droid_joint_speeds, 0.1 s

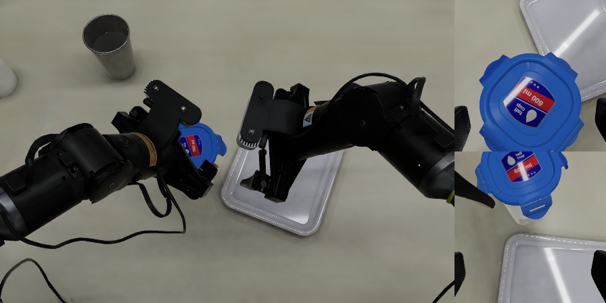R joints 31 87 -65 25 52 -56, 262 -47 210, 11 49 -86, 97 -24 -1, 99. L joints -43 81 -54 5 35 -7, 268 65 194, 40 -31 -86, -62 -78 -1, 99. Camera 46 -7 782, 35 1 -94, 3 -100 0

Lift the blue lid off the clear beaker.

[0.02, -0.15, 0.13, -0.01, -0.13, 0.16, 0.00, 0.00, 0.09, 0.01, 0.01, -0.10, -0.01, 0.00]
